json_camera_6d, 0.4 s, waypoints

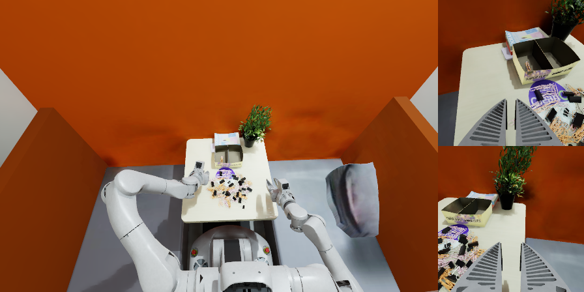R 291 194 1254, -13 -33 93, 99 -14 8, 35. L -82 156 1335, 16 -8 98, 97 18 -15, 15. Camera 1238, -1 -62 -79
{"right": {"position": [0.291, 0.194, 1.254], "rotation": [-0.105, -0.932, -0.346, 0.987, -0.142, 0.082], "gripper": 0.035}, "left": {"position": [-0.082, 0.156, 1.335], "rotation": [0.161, -0.981, -0.107, 0.973, 0.176, -0.148], "gripper": 0.015}}

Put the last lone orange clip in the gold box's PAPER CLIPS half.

{"right": {"position": [0.291, 0.194, 1.254], "rotation": [-0.106, -0.932, -0.347, 0.986, -0.142, 0.081], "gripper": 0.036}, "left": {"position": [-0.153, 0.252, 1.315], "rotation": [0.235, -0.958, -0.164, 0.936, 0.268, -0.227], "gripper": 0.017}}
